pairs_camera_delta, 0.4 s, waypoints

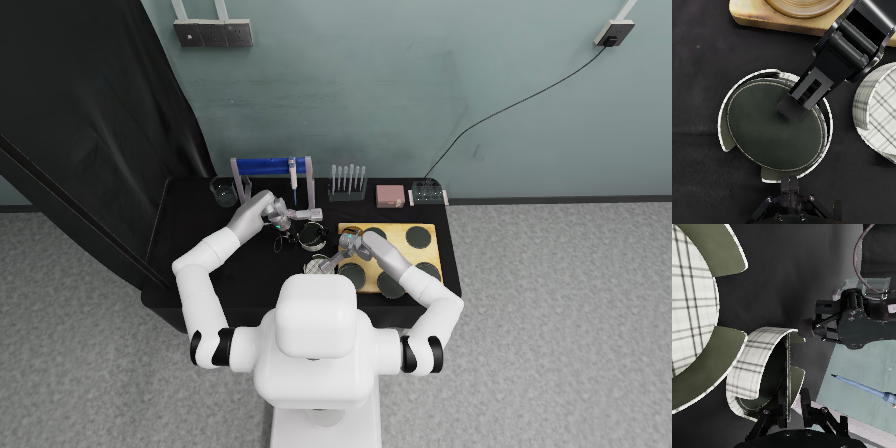R -69 44 1424, -73 -14 67, -43 -67 -61, 15. L -157 58 1438, 26 43 87, 18 86 -48, 0. Camera 1329, 2 -49 -87

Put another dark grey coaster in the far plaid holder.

R: position x=+46 y=+18 z=-32 rotation rx=+0.0 ry=+0.6 rz=+0.9 | L: position x=-1 y=+2 z=+3 rotation rx=+0.1 ry=-0.4 rz=+0.2
